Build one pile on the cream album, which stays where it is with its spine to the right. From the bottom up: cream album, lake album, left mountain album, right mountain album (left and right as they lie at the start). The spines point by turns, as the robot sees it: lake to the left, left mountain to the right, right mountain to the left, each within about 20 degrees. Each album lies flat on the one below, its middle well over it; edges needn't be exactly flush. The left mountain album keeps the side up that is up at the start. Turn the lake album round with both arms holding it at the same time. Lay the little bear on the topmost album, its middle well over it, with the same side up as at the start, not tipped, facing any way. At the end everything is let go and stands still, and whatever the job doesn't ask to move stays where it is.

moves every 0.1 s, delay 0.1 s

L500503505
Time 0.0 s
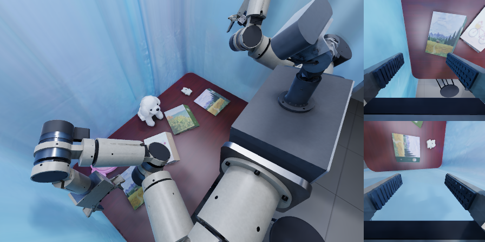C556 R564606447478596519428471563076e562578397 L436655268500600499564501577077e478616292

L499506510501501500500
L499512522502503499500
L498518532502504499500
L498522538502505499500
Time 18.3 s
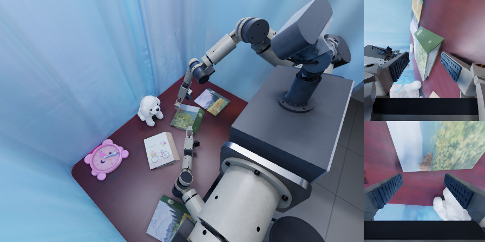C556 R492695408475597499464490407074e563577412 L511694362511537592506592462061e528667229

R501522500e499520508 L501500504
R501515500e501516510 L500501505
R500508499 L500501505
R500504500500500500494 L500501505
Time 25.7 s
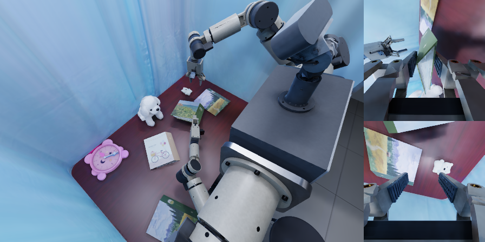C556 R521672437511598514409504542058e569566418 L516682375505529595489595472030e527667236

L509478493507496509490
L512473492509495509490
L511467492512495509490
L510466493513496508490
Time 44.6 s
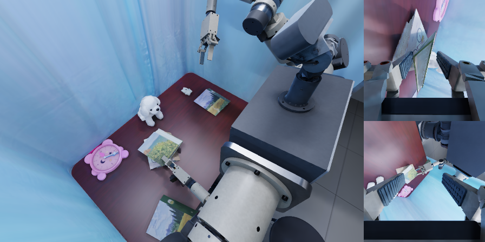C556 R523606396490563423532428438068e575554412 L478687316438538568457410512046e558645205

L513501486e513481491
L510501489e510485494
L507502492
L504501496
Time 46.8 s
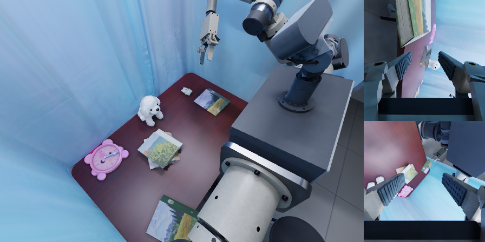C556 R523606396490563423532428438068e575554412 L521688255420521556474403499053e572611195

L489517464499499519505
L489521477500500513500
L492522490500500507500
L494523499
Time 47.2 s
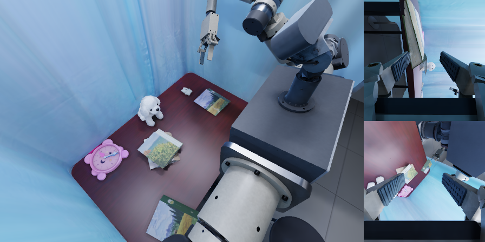C556 R523606396490563423532428438068e575554412 L518695241417501556499400499058e561634195

L497515501
L498509501
L498504500
L498501500
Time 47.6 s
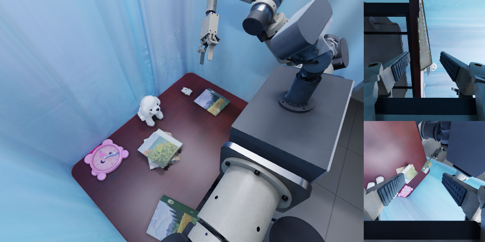C556 R523606396490563423532428438068e575554412 L516701241417500555500400499058e556643198

hold
hold
hold
L497500503
L493500505
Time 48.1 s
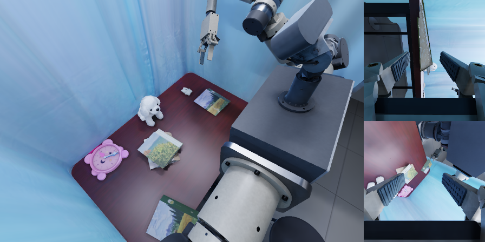C556 R523606396490563423532428438068e575554412 L516701241417500555500400500058e556643197

L489499508500500500495
L486498511500500500495
L485498511500500500492
L485499510500500500495
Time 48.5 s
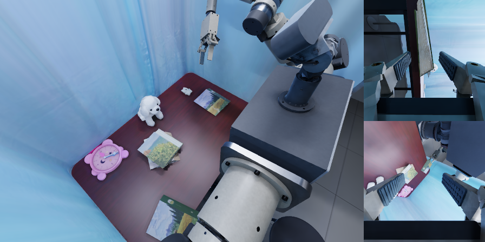C556 R523606396490563423532428438068e575554412 L511701245417500555500400500054e558640197

L489499508500500500495
L492499506
L496500503500500500484
L499500501500500500486
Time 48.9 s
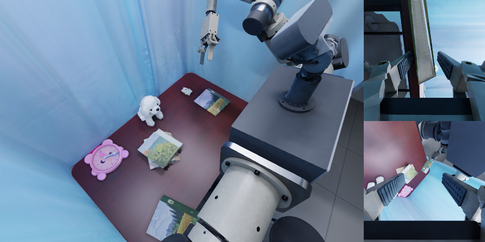C556 R523606396490563423532428438068e575554412 L506701248417500555500400500049e560638197

L500500500500500500491
hold
hold
hold
L500500500500500500485
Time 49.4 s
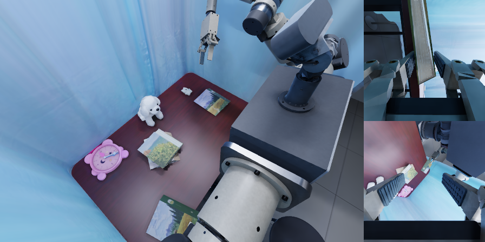C556 R523606396490563423532428438068e575554412 L506701248417500555500400500035e560638197

L500500500500500500485
L500501500500500500489
L500501500500500500489
L500500500500500500489
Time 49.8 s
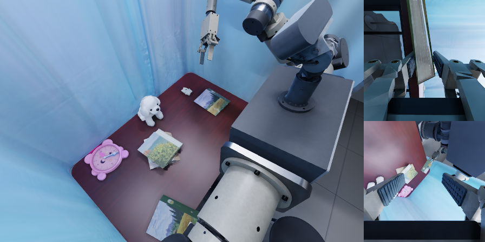C556 R523606396490563423532428438068e575554412 L506700248417500555500400500032e560638197

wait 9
L500499500
L500497500
L500492500
L500487500
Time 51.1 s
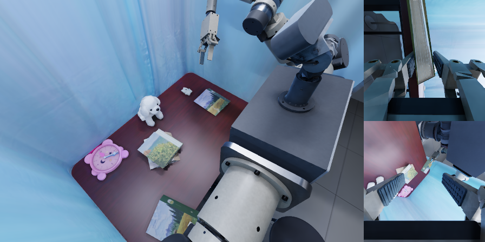C556 R523606396490563423532428438068e575554412 L506700248417500555500400500032e560638196

L500483502
L499481504501501500490
L498479513503503501490
L496476521505504502490
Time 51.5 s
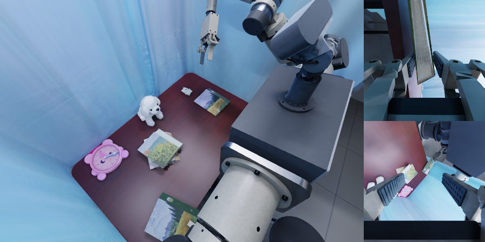C556 R523606396490563423532428438068e575554412 L505692250418499557500400499032e564630194

L493473529507505502490
L491472535508507502490
L492472536508507503490
L492471536509507503490
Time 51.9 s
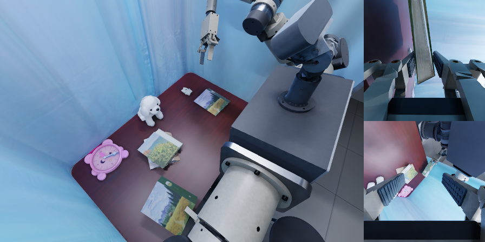C556 R523606396490563423532428438068e575554412 L502681264423491563503401488032e565628193

L491475536507507502490
L490478536504506501490
L489484537501504498490
L489491537498503497490
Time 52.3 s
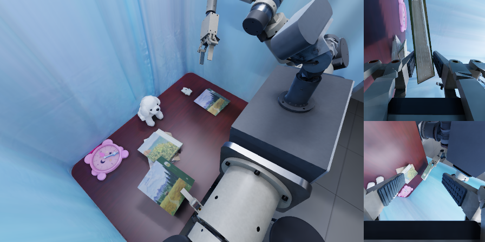C556 R523606396490563423532428438068e575554412 L498672280430485569502402481032e565629194

L489496537495502496490
L488499538492501494490
L488498537492501494490
L488498537493502495490
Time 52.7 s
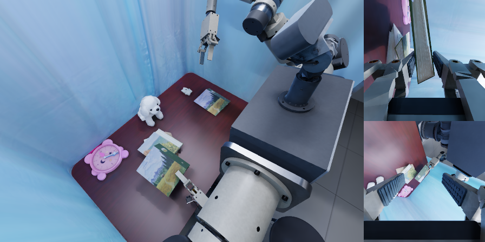C556 R523606396490563423532428438068e575554412 L493671297431498572493401491032e567628198

L488499537493502495490
L488498537493501494490
L488497538493501494490
L487498539492502495490
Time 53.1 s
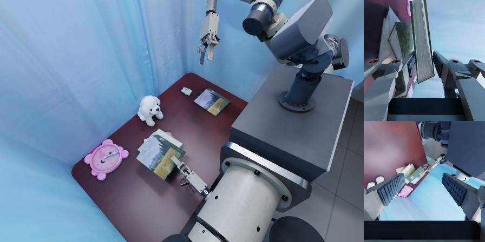C556 R523606396490563423532428438068e575554412 L488673313433514573484401504031e567632204

L489497534494502496490
L490496530495501496490
L493496520497500498490
L495496511499500499490
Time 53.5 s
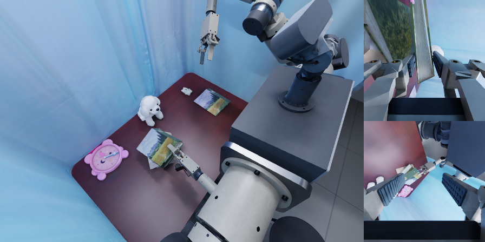C556 R523606396490563423532428438068e575554412 L484673327436526573477404514031e564641212

L498499505
L499497502
hold
hold
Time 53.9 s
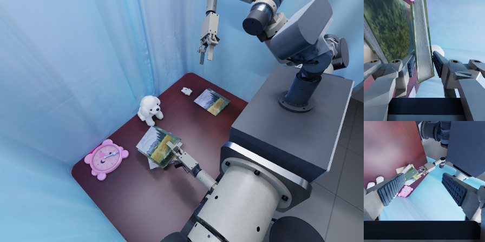C556 R523606396490563423532428438068e575554412 L483673329437527573476404515031e563642214

hold
R500505504502501498500 L500502500
R501510508503503497500 L500506500499500499490
R504522516507507494492 L499509499
R506532523511509490492 L499510499
R507540530514512487485 L499508500
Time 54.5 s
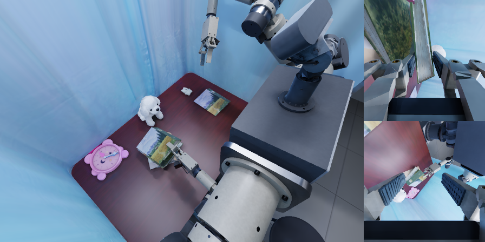C556 R525614402490570429522432430065e574555410 L483675329437528572475404516031e563643214

R508546535516515486489 L499505500
R509547535517515486484 L500502500500500499514
R509547535517514485489 L500500500500500499505
R510547535516514486485e491513491 L500500500499500500508
